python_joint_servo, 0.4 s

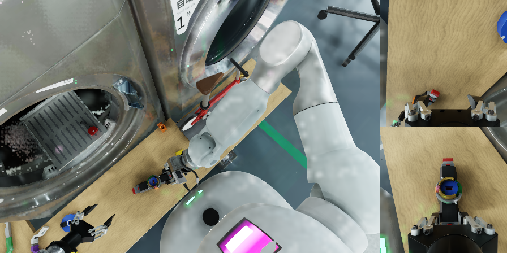R joints 29 59 -103 117 88 -18 18, 329 36 260, 16 47 -87, 95 -31 0, 36. L joints -37 -3 99 -105 133 -11 -44, 372 270 331, 19 -61 -77, 92 38 -7, 75. Camera 203 13 1180, 23 -20 -95, -66 -75 0
right.servo_j([0.512, 1.022, -1.800, 2.051, 1.536, -0.317, 0.319])
right.gripper.move(0.036)
left.servo_j([-0.644, -0.055, 1.721, -1.835, 2.323, -0.190, -0.772])
left.gripper.move(0.075)

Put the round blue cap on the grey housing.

right.gripper.move(0.020)
left.servo_j([-0.705, -0.063, 1.677, -1.780, 2.390, -0.380, -0.836])
